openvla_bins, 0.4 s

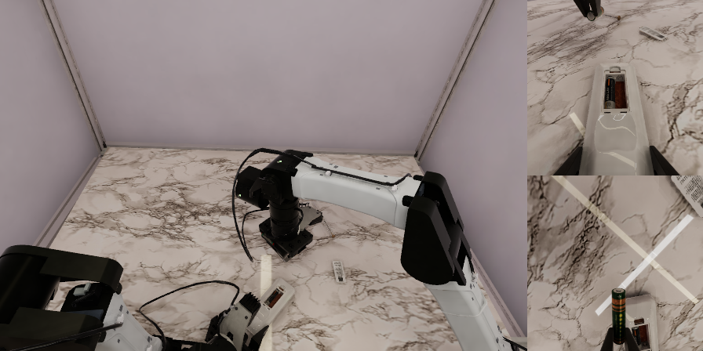R 51 182 685, 7 77 64, 65 45 -61, 9. L -19 308 635, 58 -16 80, 77 44 -47, 51. Camera 663, 4 -76 -65

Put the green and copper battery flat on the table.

143 106 161 143 145 138 10 128 128 128 128 128 128 77
